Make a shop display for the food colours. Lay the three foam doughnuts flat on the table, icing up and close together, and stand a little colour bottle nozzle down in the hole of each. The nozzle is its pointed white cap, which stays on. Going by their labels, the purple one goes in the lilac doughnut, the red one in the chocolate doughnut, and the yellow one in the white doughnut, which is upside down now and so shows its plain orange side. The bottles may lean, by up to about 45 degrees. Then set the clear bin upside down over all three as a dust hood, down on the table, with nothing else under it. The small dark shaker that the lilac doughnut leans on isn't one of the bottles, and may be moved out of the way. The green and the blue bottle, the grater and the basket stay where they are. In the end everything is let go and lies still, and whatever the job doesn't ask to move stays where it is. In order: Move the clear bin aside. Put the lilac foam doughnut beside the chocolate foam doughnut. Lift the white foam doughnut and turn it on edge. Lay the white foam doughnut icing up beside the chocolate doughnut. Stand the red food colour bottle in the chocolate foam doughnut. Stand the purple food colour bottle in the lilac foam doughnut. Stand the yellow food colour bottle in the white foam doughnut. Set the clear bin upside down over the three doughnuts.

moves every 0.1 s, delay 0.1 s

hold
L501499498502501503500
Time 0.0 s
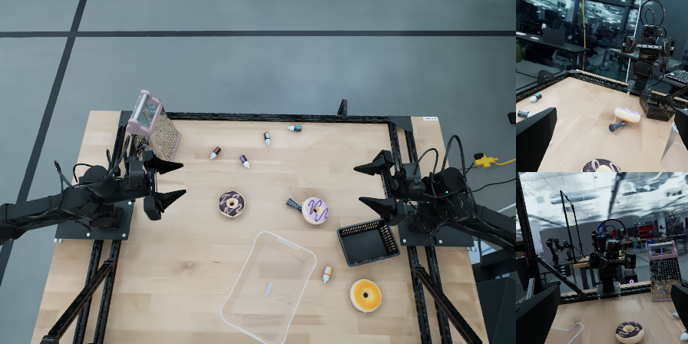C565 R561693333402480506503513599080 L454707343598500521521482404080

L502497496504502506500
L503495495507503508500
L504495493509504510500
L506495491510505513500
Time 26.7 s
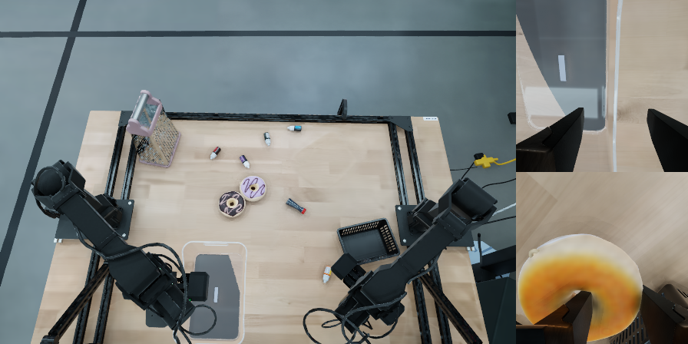C565 R572746278513598515430499571031 L454724274508600501400507506042

hold
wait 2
R498500499
R496501499498500502490
R493504497496500503490
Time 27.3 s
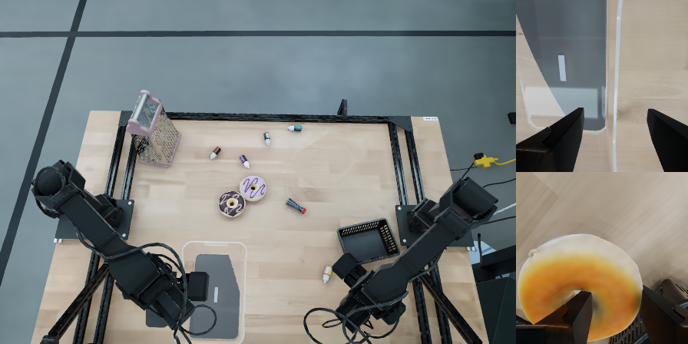C565 R572746278512598514430499571031 L454724274508600501400507506042

R490506496495501504490
R486506494493501506490
R483506494491501508490
R480506493490500509490
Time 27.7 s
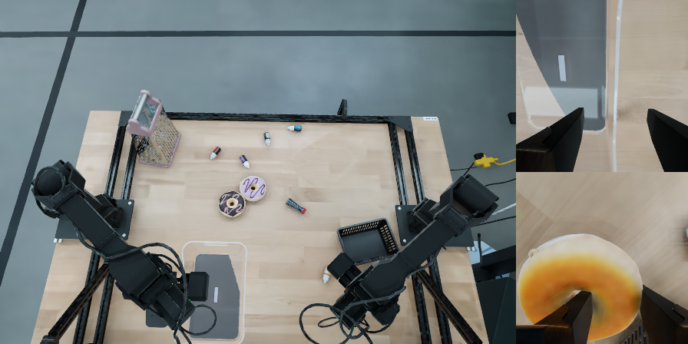C565 R566748276504600505431499572031 L454724274508600501400507506042

R477506493489500510490
R474505493489500511490
R471503494488500513490
R469500495488500515490
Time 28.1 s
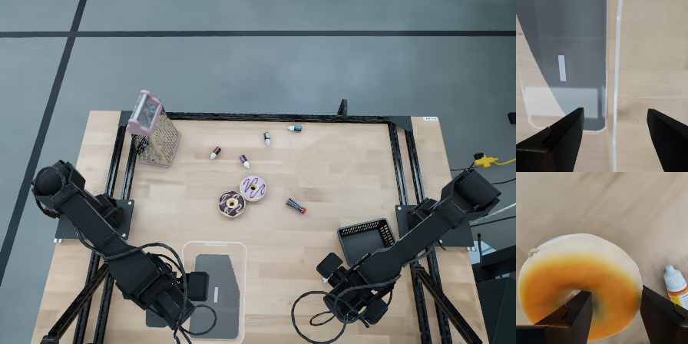C565 R556750273488599490431499572031 L454724274508600501400507506042

R468497496488501516490
R467494498488501517490
R467491501488500518490
R466488503489500520490
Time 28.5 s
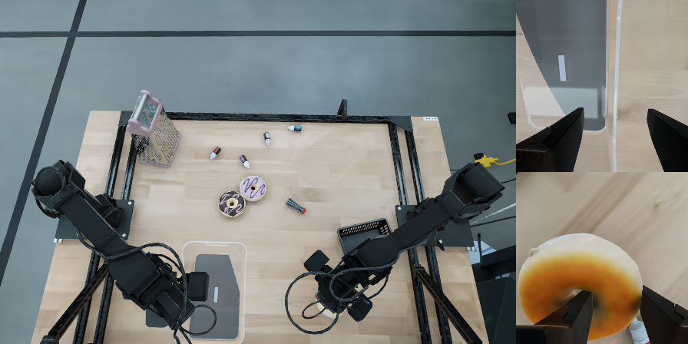C565 R542747273465590474432494573031 L454724274508600501400507506042

R467484505490500521490
R470480507490501521490
R472477510491501521490
R474475513493501522490
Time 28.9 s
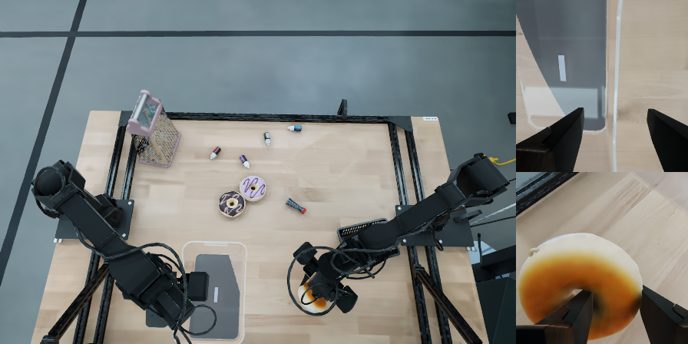C565 R530739275441572464436485575031 L454724274508600501400507506042

R478472514494501523490
R481471516495501523490
R485470517496501522490
R489469518497502521490
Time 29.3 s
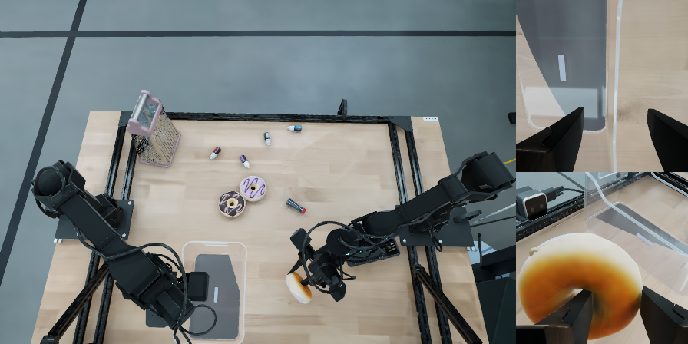C565 R521727282421547461444471578031 L454724274508600501400507506042

R492469519497502521490
R495471519498502520490
R498472519499503518490
R501473517500503517490
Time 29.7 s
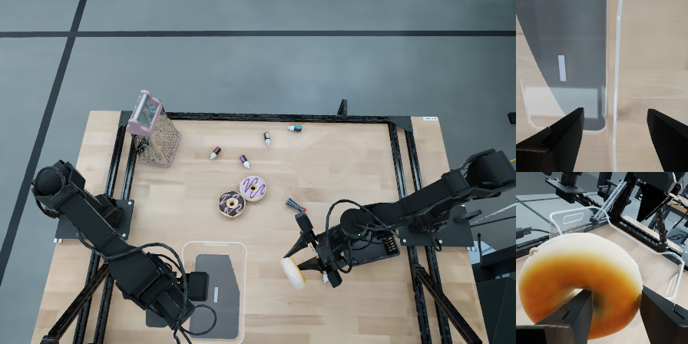C565 R519715289410522463457459580031 L454724274508600501400507506042

R503477515500502515490
R504479513500502513490
R504483512500502511490
R504486509501502509490
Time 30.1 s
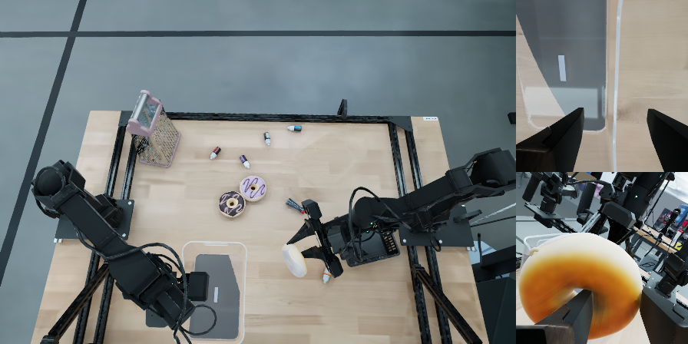C565 R520706295406505466468451581031 L454724274508600501400507506042

R503490507501501506490
R502495503500500503490
R501498501
hold
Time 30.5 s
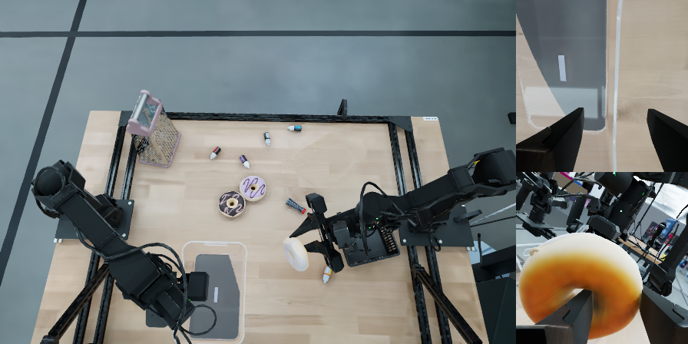C565 R521703297406499467472449581031 L454724274508600501400507506042

hold
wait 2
L505500499501498498500
L516501499501494494500
L531500498501487488500
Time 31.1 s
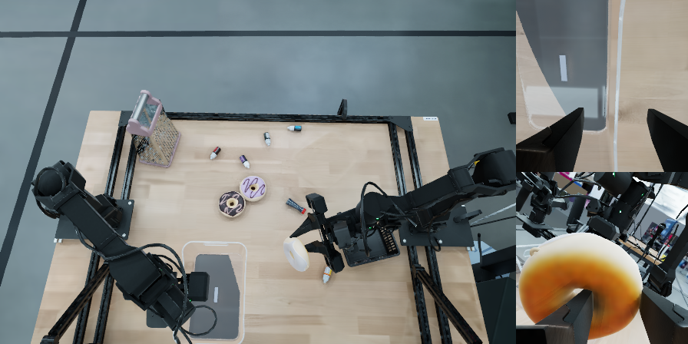C565 R521703297406499467472449581031 L456724274511599502401511503042

L546499498501481482500
L557495498500476476500
L564491499498472472500
L568487502495468469500
